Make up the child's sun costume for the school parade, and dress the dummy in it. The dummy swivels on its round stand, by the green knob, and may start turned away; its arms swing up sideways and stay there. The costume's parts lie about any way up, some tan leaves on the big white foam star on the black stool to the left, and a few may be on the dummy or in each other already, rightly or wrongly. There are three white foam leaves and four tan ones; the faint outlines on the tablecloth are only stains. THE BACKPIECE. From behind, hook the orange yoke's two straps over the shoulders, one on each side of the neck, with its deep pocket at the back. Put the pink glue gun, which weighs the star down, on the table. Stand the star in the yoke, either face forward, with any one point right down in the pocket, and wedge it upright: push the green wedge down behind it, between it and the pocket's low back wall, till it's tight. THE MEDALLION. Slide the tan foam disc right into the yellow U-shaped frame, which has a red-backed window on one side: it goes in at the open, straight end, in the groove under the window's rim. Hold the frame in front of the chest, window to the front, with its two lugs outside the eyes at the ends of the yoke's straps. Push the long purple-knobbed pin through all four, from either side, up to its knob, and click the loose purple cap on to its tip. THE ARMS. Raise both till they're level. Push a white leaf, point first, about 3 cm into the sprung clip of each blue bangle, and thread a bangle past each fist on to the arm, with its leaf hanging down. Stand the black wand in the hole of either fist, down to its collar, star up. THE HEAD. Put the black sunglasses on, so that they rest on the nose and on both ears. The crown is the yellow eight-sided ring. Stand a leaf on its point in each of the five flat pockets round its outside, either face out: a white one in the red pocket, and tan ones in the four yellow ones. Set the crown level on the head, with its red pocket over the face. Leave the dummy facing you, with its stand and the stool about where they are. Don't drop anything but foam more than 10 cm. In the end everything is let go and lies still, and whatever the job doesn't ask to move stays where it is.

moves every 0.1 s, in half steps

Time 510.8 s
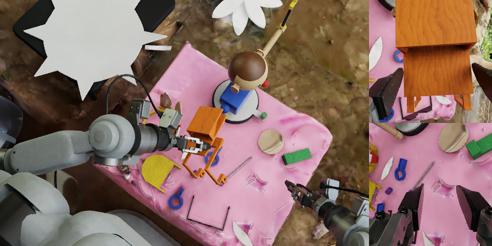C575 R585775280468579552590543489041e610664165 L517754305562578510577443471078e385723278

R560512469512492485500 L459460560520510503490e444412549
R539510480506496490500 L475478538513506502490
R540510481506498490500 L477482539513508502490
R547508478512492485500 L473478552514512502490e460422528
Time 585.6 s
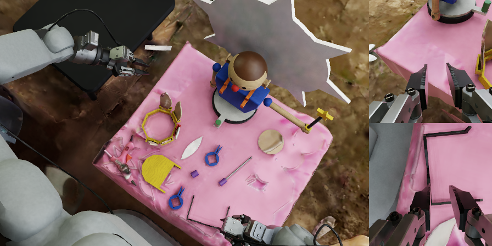C575 R535806252453586518537501593024e612676190 L479788371577564502503500400021e385676316

R519512488501494497500
R520512490501496497500
R518510491501496497500
R519510493501496497500
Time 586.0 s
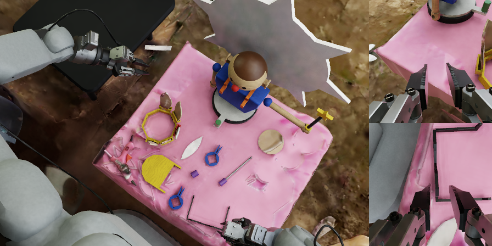C575 R535807248451586515531501595024e612676190 L479788371577564502503500400021e385676316

R517510493501496497500
R518510495503496496500
R517508498
R518506500
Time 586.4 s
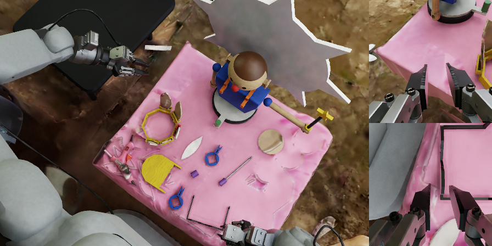C575 R535808247451586514528500596024e612676190 L479788371577564502503500400021e385676316

R518504504
R518504504
R516504505
R516504505
R516504505
R516504505
R518504504
R515504503
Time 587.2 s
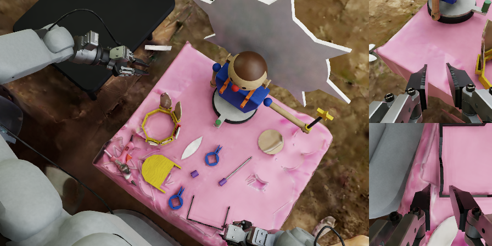C575 R536809247452586515528500596024e612676189 L479788371577564502503500400021e385676316

R508502503
R506500503
R505500502
R505500502
R505500502
R505500502
R505500502
R504502503
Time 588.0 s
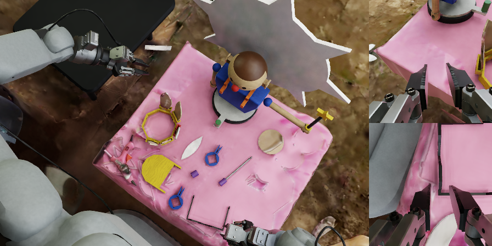C575 R537809247452587515529499596024e612676189 L479788371577564502503500400021e385676316

hold
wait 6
R492518502
R483538507498498501500
R478544505
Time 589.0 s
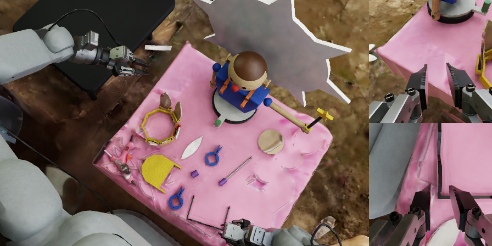C575 R536813248452587514528500596024e611679193 L479788371577564502503500400021e385676316

R481538507
R489522501500500500476
R496508500500500500476e497512495
R500500500500500500485
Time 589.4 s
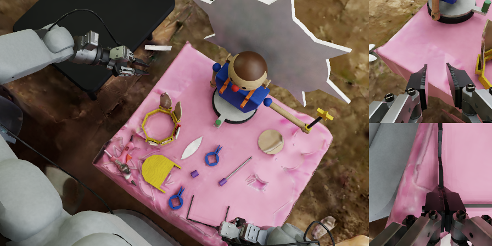C575 R534817249452587514527500596004e610682195 L479788371577564502503500400021e385676316

hold
hold
hold
R502484499
R500466500
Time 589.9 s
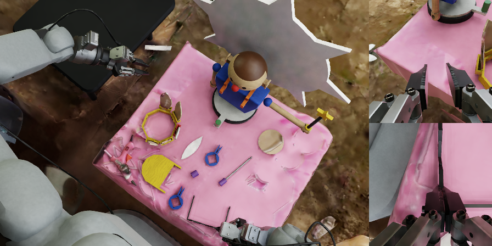C575 R534817248452587514528500596004e610682194 L479788371577564502503500400021e385676316

R499452503
R497450504
R496470502
R496488502
